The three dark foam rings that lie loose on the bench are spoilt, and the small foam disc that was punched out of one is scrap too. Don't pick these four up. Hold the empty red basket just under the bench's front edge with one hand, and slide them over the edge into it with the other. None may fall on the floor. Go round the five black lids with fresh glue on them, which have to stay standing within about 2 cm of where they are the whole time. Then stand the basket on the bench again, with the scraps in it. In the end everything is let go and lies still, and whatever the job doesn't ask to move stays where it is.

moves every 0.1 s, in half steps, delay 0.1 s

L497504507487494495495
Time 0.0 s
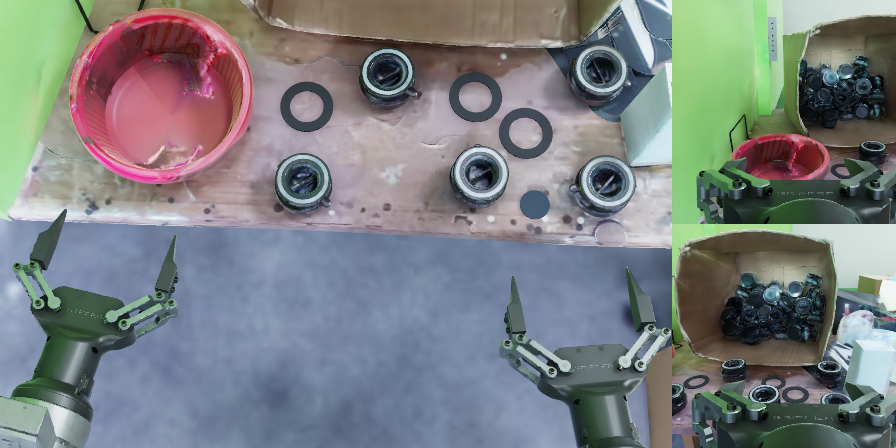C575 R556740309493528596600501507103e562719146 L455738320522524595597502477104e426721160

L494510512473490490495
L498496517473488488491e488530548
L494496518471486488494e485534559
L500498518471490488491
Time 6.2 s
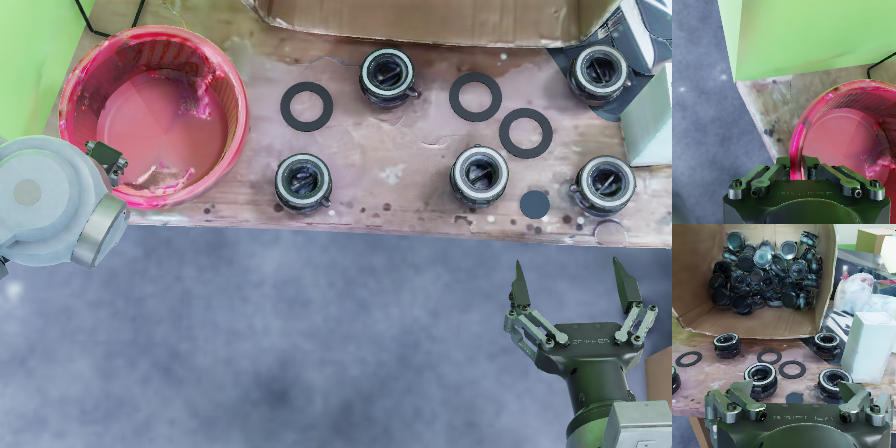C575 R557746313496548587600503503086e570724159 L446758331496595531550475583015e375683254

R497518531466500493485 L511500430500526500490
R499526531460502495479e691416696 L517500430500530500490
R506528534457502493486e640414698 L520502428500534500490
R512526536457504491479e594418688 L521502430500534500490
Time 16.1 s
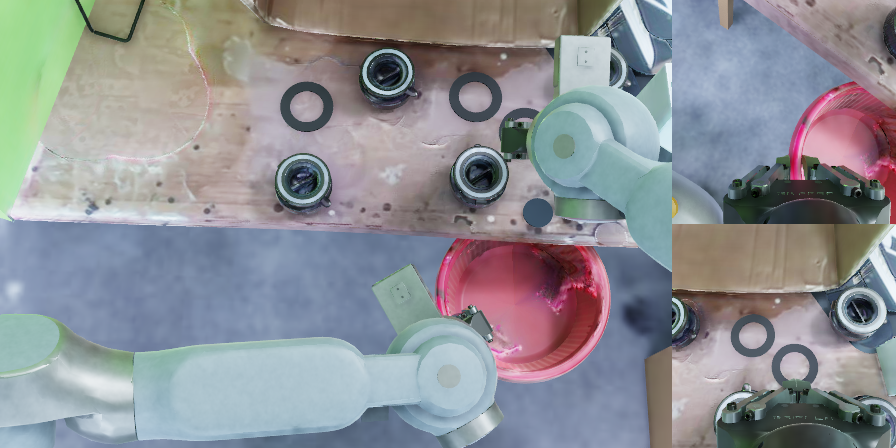C575 R554770349502594533600500496000e611664262 L535794303513595528586475545015e436714273

R504512519
R506512515
R505514511
R506514509e487488513
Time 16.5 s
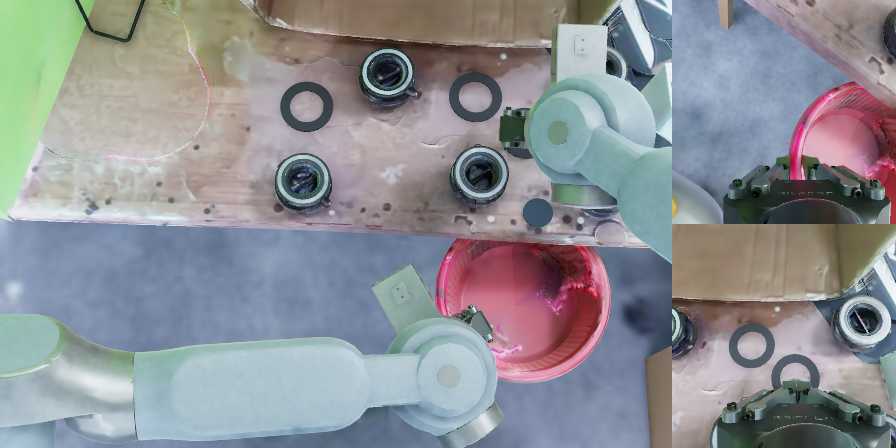C575 R554772353502594534600500496000e608663265 L535794303513595528586475545015e436714273

R506512509e485484516
R507506513
R504502509
R505502503
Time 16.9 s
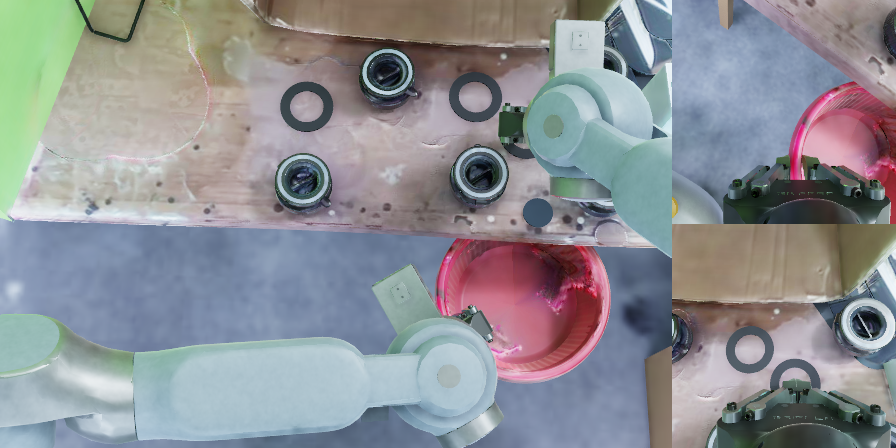C575 R555774355502594534600499496000e606662267 L535794303513595528586475545015e436714273

R504502499
R504502499
R504502499
R504502499
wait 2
R502508502
R502514502
R502518500
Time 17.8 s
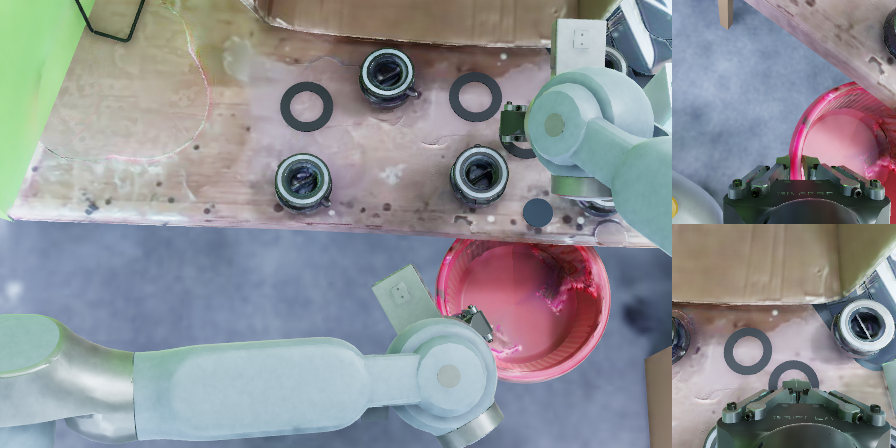C575 R555775355502594534600499496000e606662267 L535794303513595528586475545015e436714273

R498512498
R498512500e490492509
R496514501e488490511
R500508502
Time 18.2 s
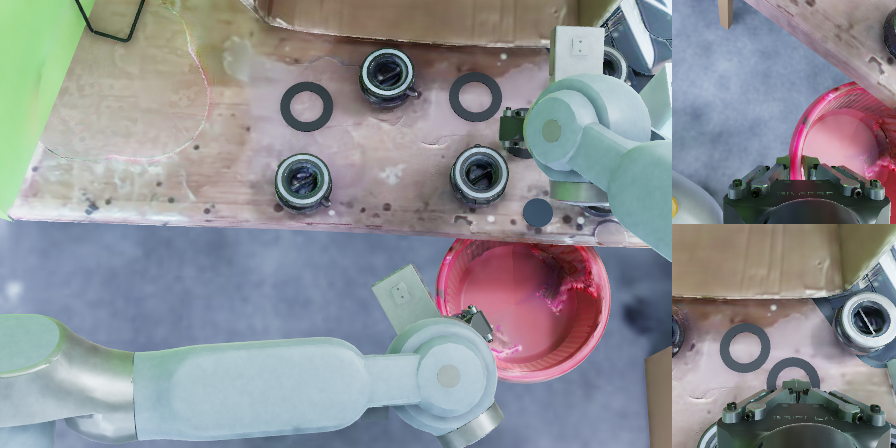C575 R555778355502594533600499496000e605662268 L535794303513595528586475545015e436714273

hold
hold
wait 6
R509504488 L502500491
R519506477 L503500485
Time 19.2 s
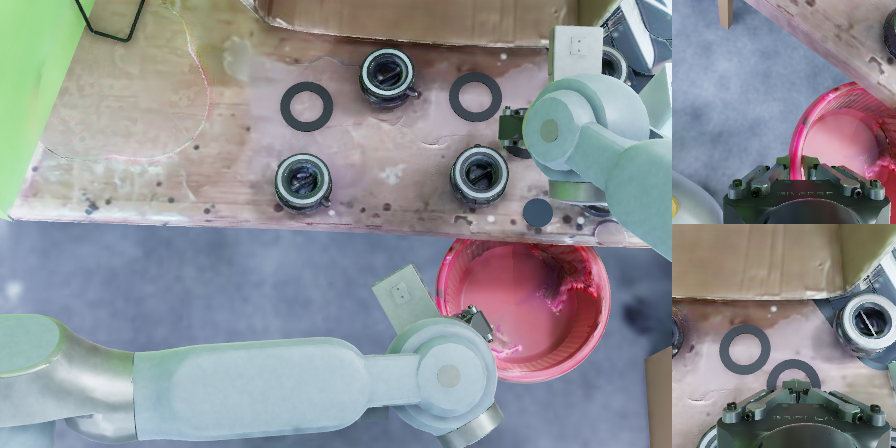C575 R555778355502594534600499496000e604662269 L535794303513595528586475545015e436714273

R521506458 L503500487
R516506443 L503500493
R501506434
R491506434 Le502490510
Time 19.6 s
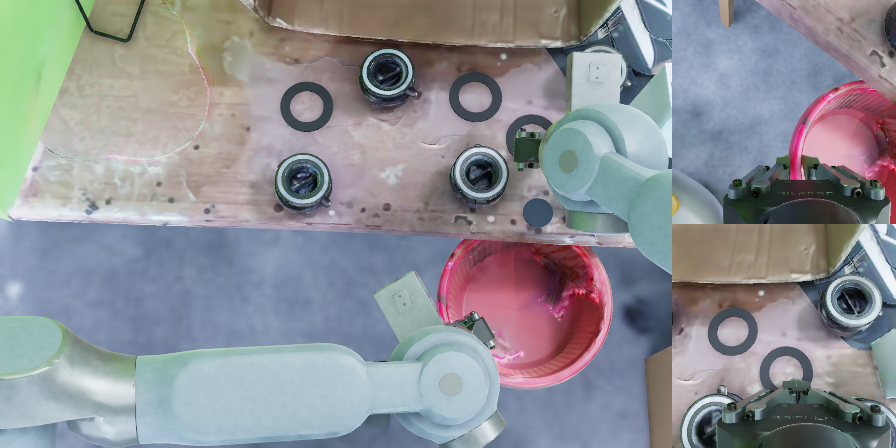C575 R559778348502594535600499495000e610661264 L536794301513595528586475545015e436714273

R485506434 Le503488512
R487506433 L501498504
R489506433
R491506432
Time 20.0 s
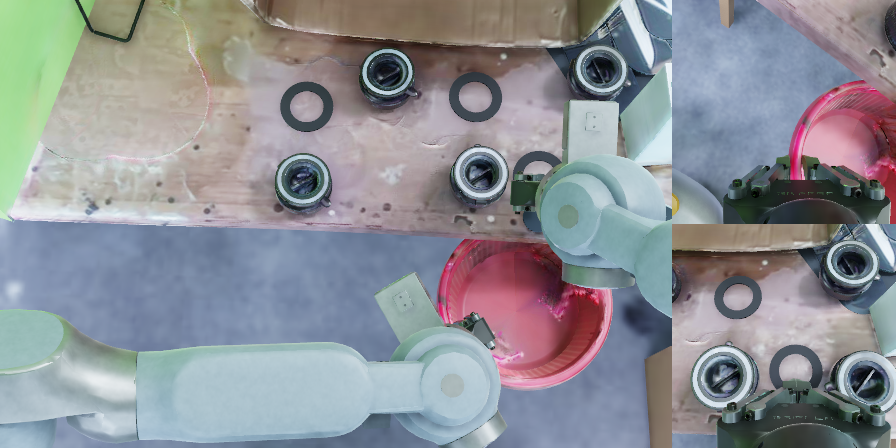C575 R558778337503594535600499495000e614660259 L536794301513595528586475545015e436713274

R492506430
R494506430
R494506430e525516466
R494506430e525518464
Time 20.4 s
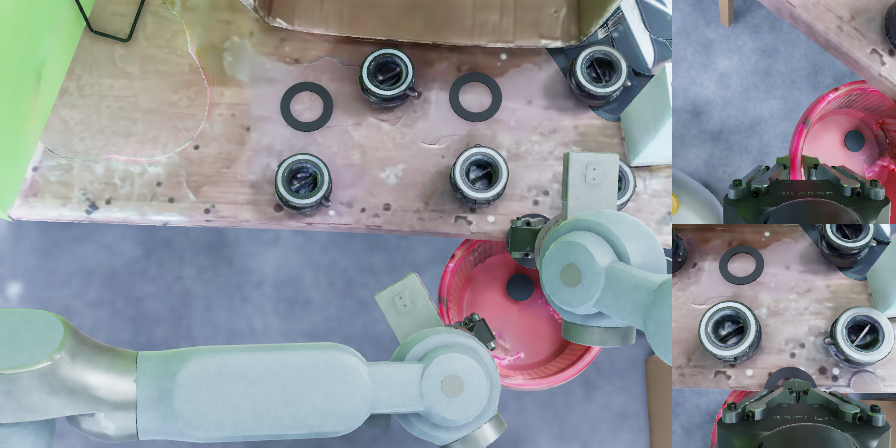C575 R557778325503594535600499495000e618660254 L536794301513595528586475545015e436713275

R488484458
R485456495 Le502490508
R482442531 L478500501e481490506
R483446543502498500500 L456498506
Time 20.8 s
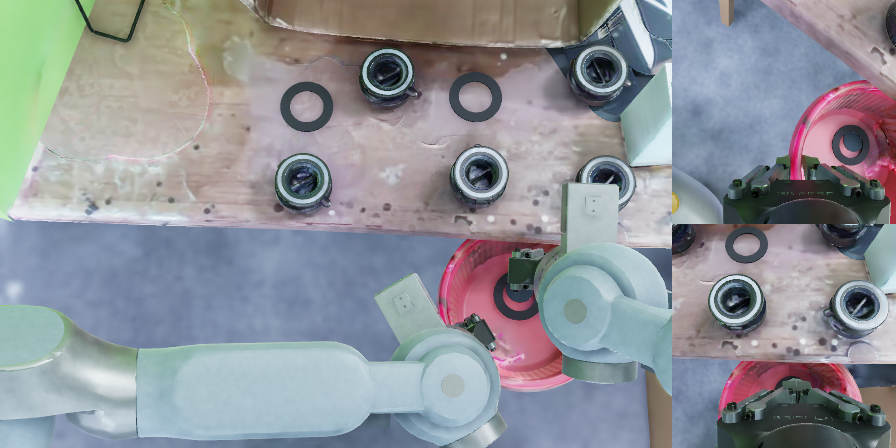C575 R556775319502594533600499496000e621660251 L535794301514595528586475545015e435712275

R480450558 L443500503
R481456562502498500500 L444498498
R482468566e481502525 L442500497
R483476570502498502500e478508528 L444500498
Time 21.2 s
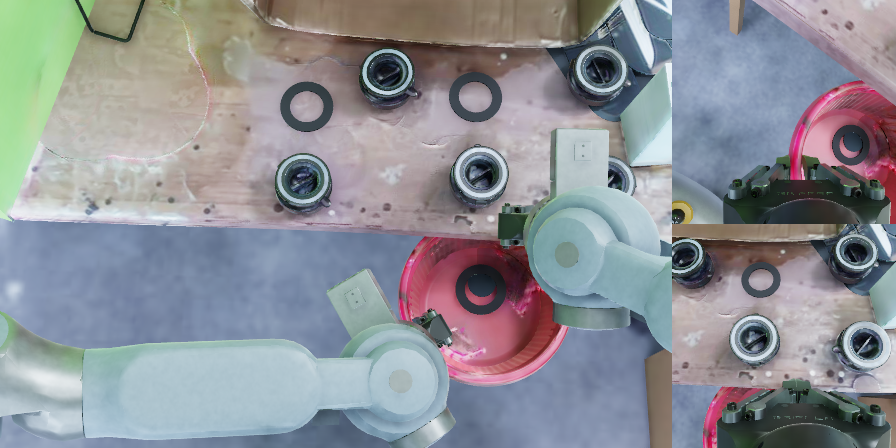C575 R552766329502594533600498497000e618657255 L523794302513595529586475545015e424710274

R481488568 L444500498
R483492568 L442498499
R479496570502498500500 L442500497
R482500572 L444498496e447494475
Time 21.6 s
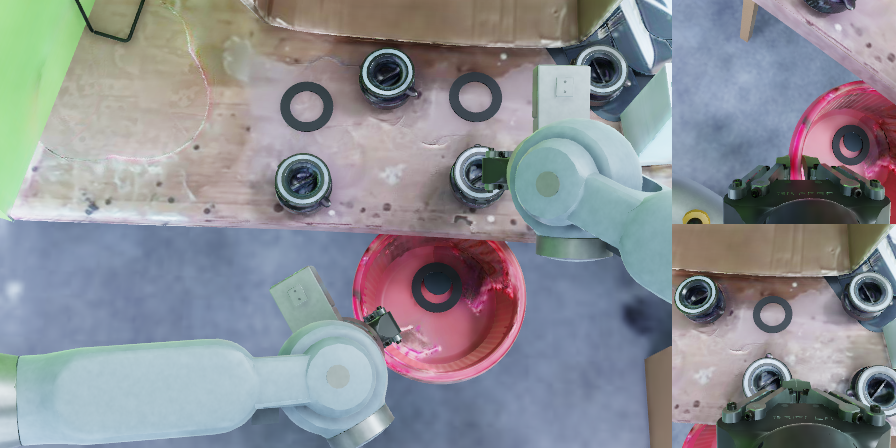C575 R548764341501594533600499499000e612658262 L511794303513595528586475545015e412708271

R483508570 L442500497e446492471
R484516565 L442500499
R486524556 L469500499
R488524548 L493500497
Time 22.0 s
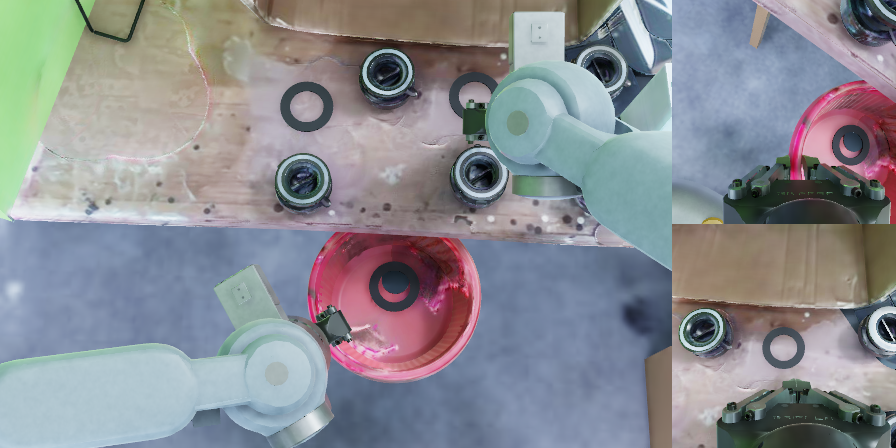C575 R544767354501594534600499499000e604660269 L499794304513595528586475545015e402705267

R492520537e465500525 L505500495
R495510524e477488517 L505500495
R499508521 L503500497
R496510519
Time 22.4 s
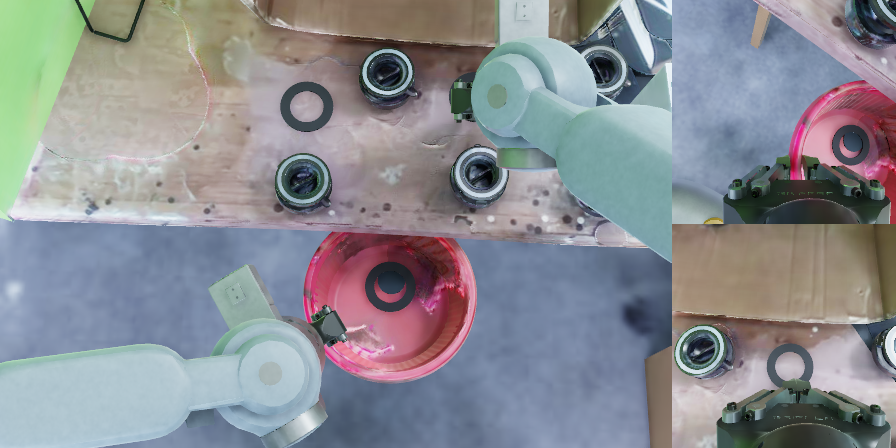C575 R543771360501594534600499499000e597661274 L499794303513595528586475545015e401705266

R495512515
R496512511
R496510511e480488513
R496510511e479484515
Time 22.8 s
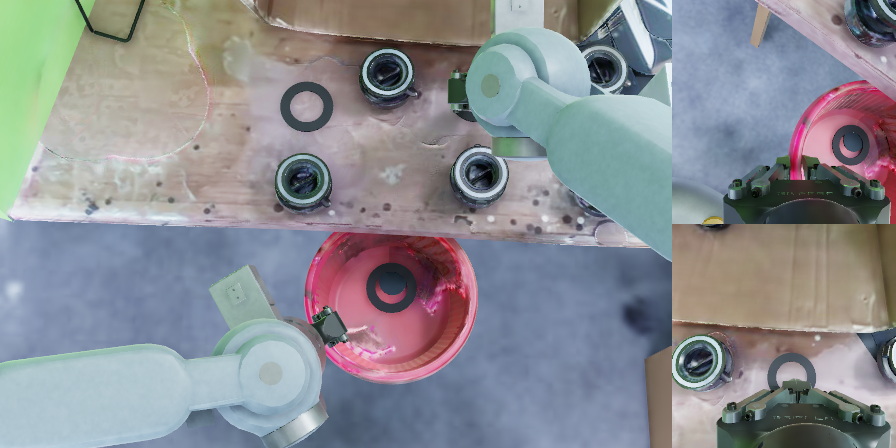C575 R542773363501594534600499499000e595662275 L499794303513595528586475545015e401705266

R499506515
R499504513
R495502507 Le502492508
R496502501 Le502492508
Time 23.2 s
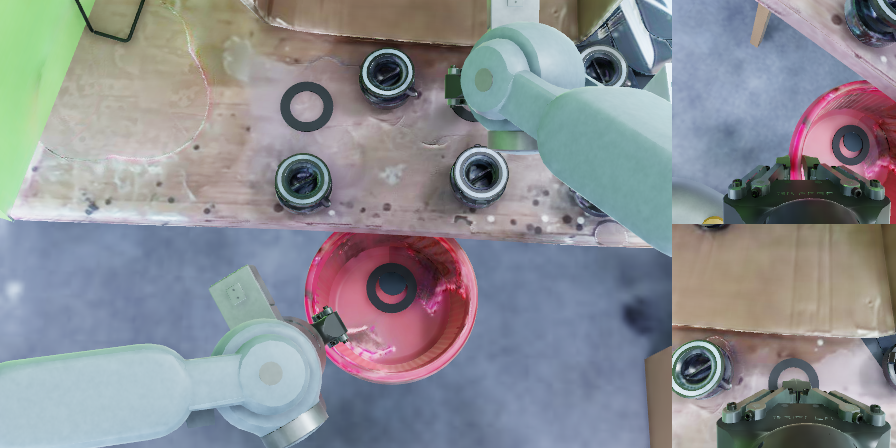C575 R542775365501594534600499499000e592660277 L499794303514595528586475545015e401705266

hold
hold
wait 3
R498510500
R497520503
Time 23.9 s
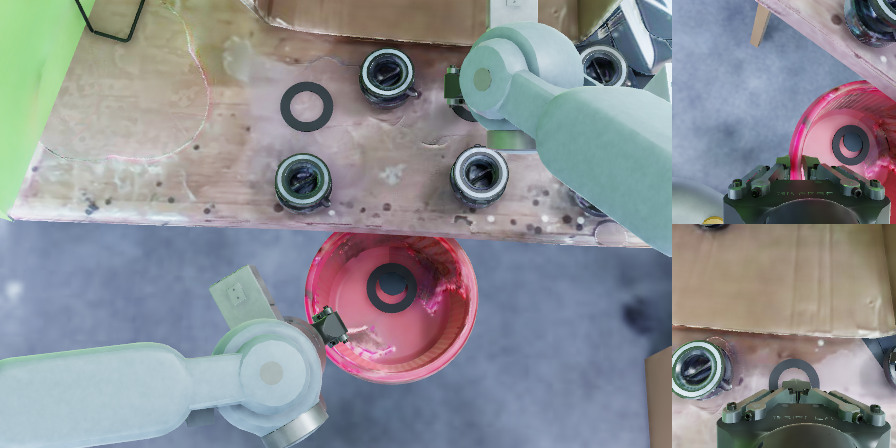C575 R541775365501594534600499499000e591661277 L499794303513595528586475545015e401704267

R500522502
R503518503
R493510495e489492507
R480506484e491488506
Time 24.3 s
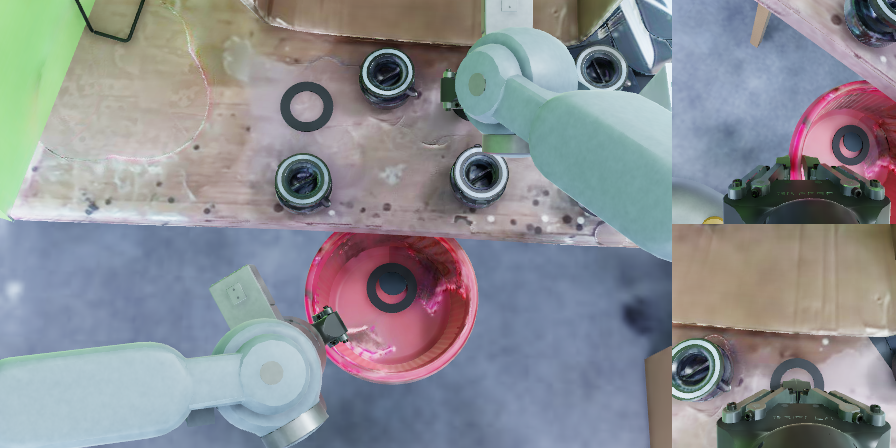C575 R541778366501594534600499499000e590663278 L499794303513595528586475545015e401704267

R461506464498496500500
R446506453498492500500
R442506445498492500500
R442506444496492501500
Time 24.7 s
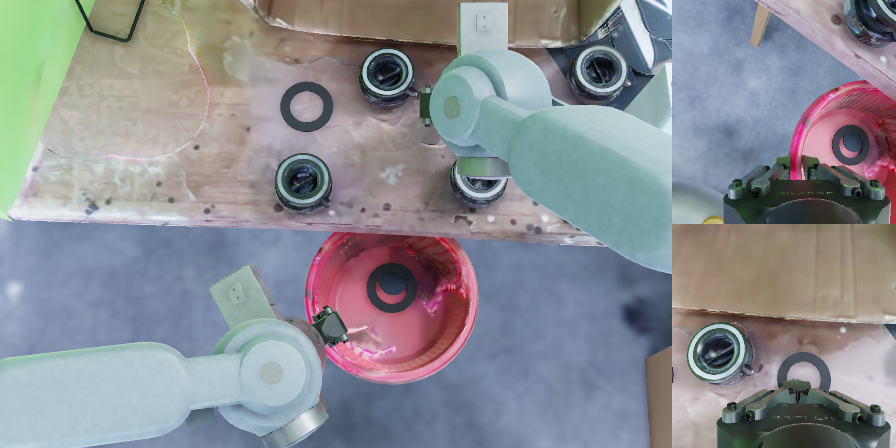C575 R534778361501594535600498500000e589661279 L499794303513595528586475545015e401704267

R442506444496492501500
R442506444498494500500
R449506438498494502500
R456506432497494503500
